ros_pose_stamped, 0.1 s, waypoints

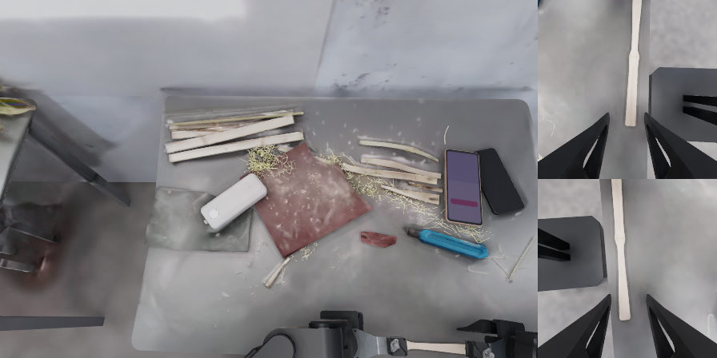R 374 -246 38, 7 45 -89, 100 -9 3, 50. L 377 -42 41, 5 -46 -89, -100 -4 -3, 49. Camera 409 103 764, 37 4 -93, 4 -100 -3
right_pose: {position: {x: 0.3741, y: -0.2459, z: 0.0378}, orientation: {x: -0.715, y: -0.659, z: -0.183, w: 0.146}}
right_gripper: {position: 0.0500}
left_pose: {position: {x: 0.3771, y: -0.0418, z: 0.0412}, orientation: {x: 0.698, y: -0.676, z: 0.181, w: 0.152}}
left_gripper: {position: 0.0494}

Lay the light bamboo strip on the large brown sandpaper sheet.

right_pose: {position: {x: 0.3742, y: -0.2499, z: 0.0338}, orientation: {x: -0.708, y: -0.669, z: -0.171, w: 0.148}}
right_gripper: {position: 0.0493}
left_pose: {position: {x: 0.3774, y: -0.0478, z: 0.0332}, orientation: {x: 0.693, y: -0.685, z: 0.165, w: 0.151}}
left_gripper: {position: 0.0498}
